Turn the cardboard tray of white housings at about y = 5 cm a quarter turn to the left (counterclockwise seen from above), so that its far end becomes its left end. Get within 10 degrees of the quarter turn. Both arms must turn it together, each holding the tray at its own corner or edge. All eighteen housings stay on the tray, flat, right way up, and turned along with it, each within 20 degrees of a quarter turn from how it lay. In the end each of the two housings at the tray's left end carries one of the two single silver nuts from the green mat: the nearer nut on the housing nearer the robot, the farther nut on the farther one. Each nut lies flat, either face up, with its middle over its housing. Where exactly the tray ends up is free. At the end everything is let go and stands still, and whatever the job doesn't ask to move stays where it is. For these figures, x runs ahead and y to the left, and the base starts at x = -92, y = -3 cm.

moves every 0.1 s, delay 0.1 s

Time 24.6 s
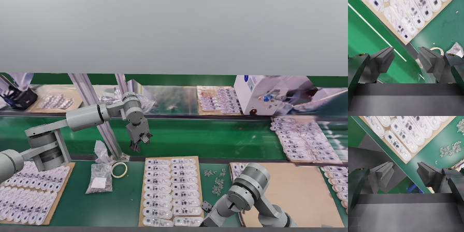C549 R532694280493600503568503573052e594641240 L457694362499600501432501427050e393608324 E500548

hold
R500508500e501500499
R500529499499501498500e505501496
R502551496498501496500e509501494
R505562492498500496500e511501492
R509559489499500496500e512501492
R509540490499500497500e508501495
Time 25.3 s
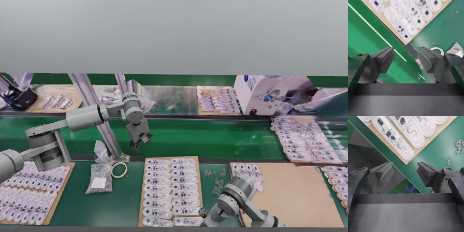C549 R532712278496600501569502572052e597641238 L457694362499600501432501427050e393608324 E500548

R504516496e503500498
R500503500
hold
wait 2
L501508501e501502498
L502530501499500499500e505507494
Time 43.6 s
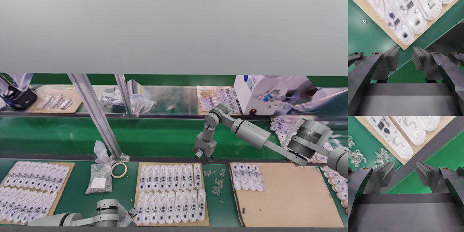C549 R536718357499600500427499568047e598620315 L452721279500600500574500432025e381640255 E500548

R500496500 L499498501500500501492
R500497500 L499499500500500501494
R500497500 L500499500e497500506
R500496500 L500498500e497500506
R500496501 L500498501
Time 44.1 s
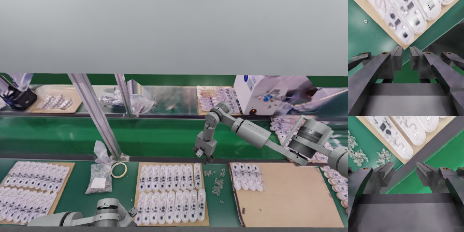C549 R536716357499600500427500568047e599620316 L452720279499600500574501433014e381640256 E500548

R500497501
R500497500 L499499500
R500496500e498503496 L499498500
R500496500e498503496 L499498500
R500498499 L500498500
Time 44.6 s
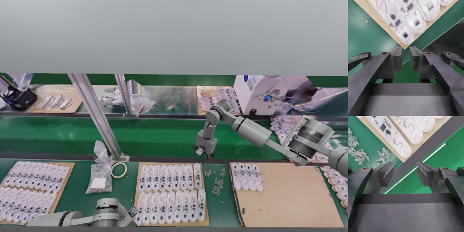C549 R536714358499600500427499569047e599620316 L452719279499600500574501432014e381640257 E500548

hold
hold
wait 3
L499501502500502500500e498500501
L497502507500507500500e497500506
L495503513500512500500e495499513
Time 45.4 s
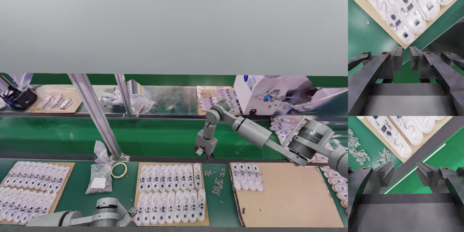C549 R536713357499600500427499569047e599620315 L451718279499600500572501430014e381640258 E500548

L493504519500517501500e494498519
L492504525500521501500e494497523
L491503529500523501500e493496526
L490503531500524501500e492495527
L490502531500523501500e492494527
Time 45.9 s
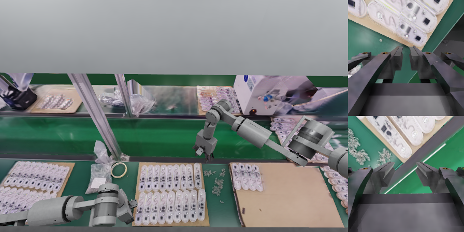C549 R536713357499600500427499569047e599620315 L447720291497600500540501409014e378639268 E500548

L490500531500522500500e492493526
L491499529500520500500e493493524
L493498525500516500500e495493520
L495498519500513500500e497495516
L497499511500508500500e498497509
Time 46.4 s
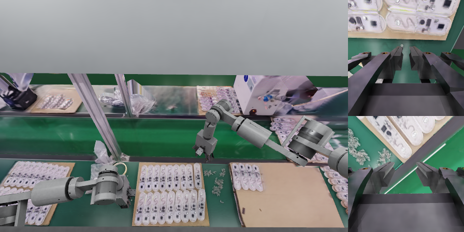C549 R536713357499600500427499569047e599620315 L443720304497600501504501400014e375635279 E500548

L499500505e500499504
hold
hold
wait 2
L499503500
L500506500
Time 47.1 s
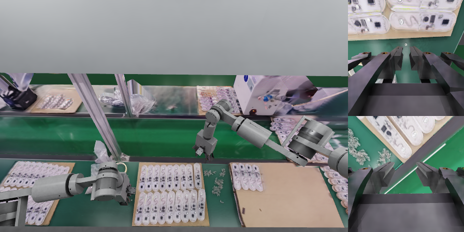C549 R536713357499600500427499569047e599620315 L443720307497600501499501400014e374635282 E500548

L500507500
L500506500
L500505500
L499505500
L500505500
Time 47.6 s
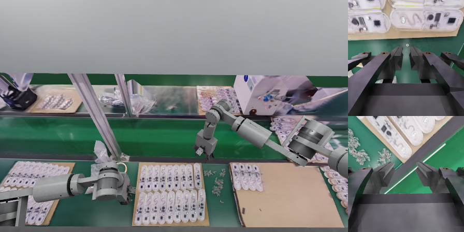C549 R536713357499600500427499569047e599620315 L442722308497600501500501400014e374635281 E500548

L500505500
L500504500
L500503501
L500502500
L500503500
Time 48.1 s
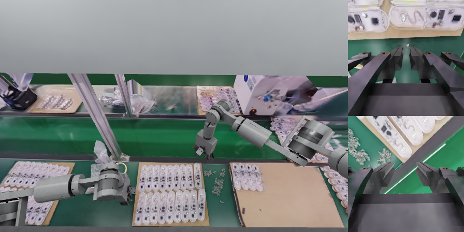C549 R536713357499600500427499569047e599620315 L442724308497600501500501400014e374635281 E500548

L499504500
L499504500
L500504500
L500504500
L500503500
